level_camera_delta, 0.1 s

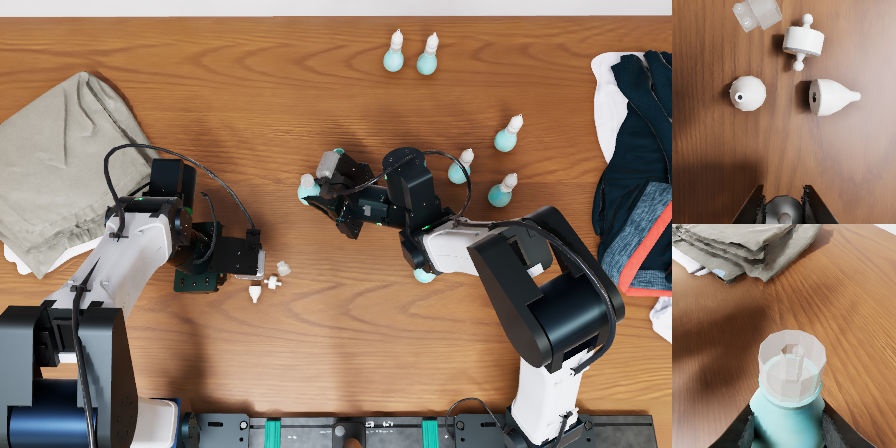R -32 822 340, -87 36 33, 36 2 93, 26. L -169 860 223, 26 97 1, -2 1 -100, 19. Camera 908, 1 94 33, 100 -1 0

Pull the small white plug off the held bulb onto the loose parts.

R500500500500500500490 L490513494498499508487
